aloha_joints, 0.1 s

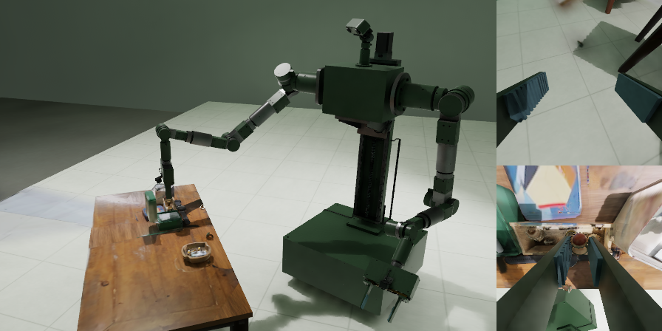R joints 138 -65 -71 -54 1 106 4, 618 -626 69, 0 0 -100, -56 -83 0, 21. L joints -84 -88 102 -98 11 44 -18, 642 387 -26, 74 -1 -67, 0 -100 3, 86. Torso joints 446. Base. Head -44 46. Camera 1756 809 866, -72 -61 -34, -65 76 0
[-1.463, -1.543, 1.776, -1.702, 0.195, 0.772, -0.306, 1.00, 2.403, -1.143, -1.244, -0.937, 0.024, 1.846, 0.066, 0.24, 0.446, 0.000, 0.000, 0.000, -0.760, 0.799]

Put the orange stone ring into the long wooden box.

[-1.463, -1.543, 1.776, -1.702, 0.195, 0.772, -0.306, 1.00, 2.401, -1.144, -1.244, -0.926, 0.024, 1.830, 0.067, 0.00, 0.446, 0.000, 0.000, 0.000, -0.758, 0.799]
